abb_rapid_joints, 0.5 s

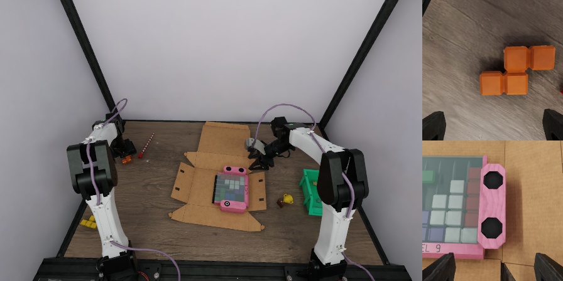R joints 11 116 93 -55 -37 -72, 398 -123 103, 3 62 -78, 100 -7 -2, 55. L joints 15 125 101 -54 -5 -16, 445 448 52, 18 14 -97, 54 -84 -2, 69. Camera -130 48 804, 68 0 -73, 2 -100 1
T_ROB_R: MoveAbsJ [10.9,116.1,92.5,-55.2,-37.3,-71.8], vmax, fine, tool0;
T_ROB_R: g_MoveTo 55.5;
T_ROB_L: MoveAbsJ [15.3,124.8,100.7,-53.7,-4.6,-16.2], vmax, fine, tool0;
T_ROB_L: g_MoveTo 69.1;

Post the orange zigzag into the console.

T_ROB_R: g_MoveTo 56.3;
T_ROB_L: MoveAbsJ [14.7,129.6,101.4,-49.1,-4.4,-17.7], vmax, fine, tool0;
T_ROB_L: g_MoveTo 68.6;
